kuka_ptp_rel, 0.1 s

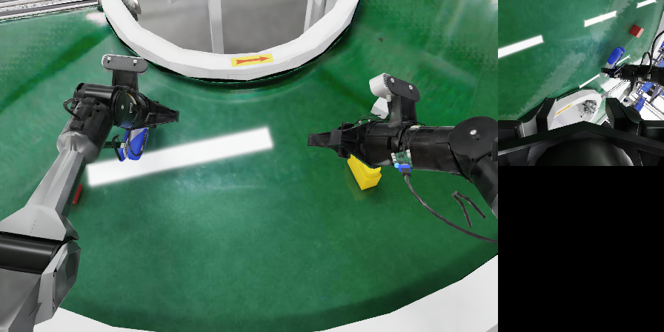R joints 0 97 -68 60 47 -33, 409 -154 182, 46 63 -62, -17 75 64, 61. L joints -14 143 -125 0 48 -2, 587 160 36, 48 -10 -87, 21 98 0, 30. Camera 35 6 829, 47 -4 -88, -9 -100 0

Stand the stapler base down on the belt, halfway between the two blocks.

R: PTP_REL {A1 -0.08, A2 2.64, A3 -1.71, A4 2.02, A5 1.04, A6 -1.54}
R: GRIP(60.6)
L: PTP_REL {A1 -0.49, A2 -0.30, A3 -0.67, A4 -0.41, A5 0.38, A6 -1.70}
L: GRIP(25.5)
